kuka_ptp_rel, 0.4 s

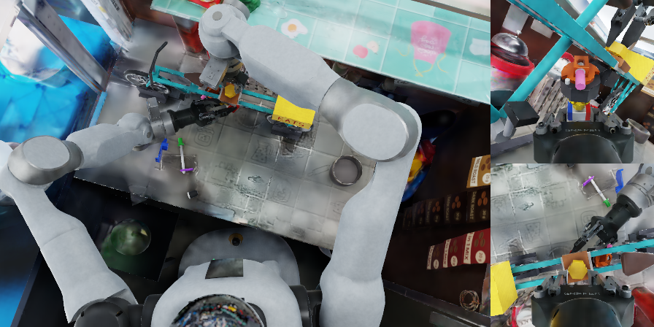R joints 52 81 -93 71 33 11 -76, 536 -29 219, -1 0 -100, 52 85 0, 34. L joints 159 58 -63 -77 -130 -31 50, 537 -26 95, 26 -96 -11, -83 -28 48, 38. Camera 160 -41 1182, 17 -1 -98, -6 -100 0

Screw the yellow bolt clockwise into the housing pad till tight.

R: PTP_REL {A1 -0.54, A2 -0.38, A3 0.71, A4 -0.16, A5 8.43, A6 -37.37, A7 1.04}
R: GRIP(23.8)
L: GRIP(23.6)
